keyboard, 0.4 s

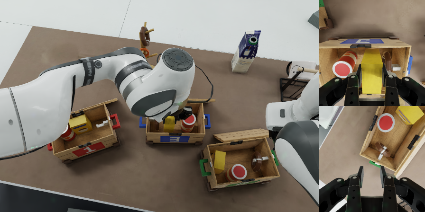R 351 633 170, 12 99 -12, -51 16 84, 34. L 32 723 310, -2 100 1, -100 -2 2, 37. Camera 880, -1 89 45, 100 1 0

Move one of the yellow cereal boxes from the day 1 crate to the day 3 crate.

L> f31 x37
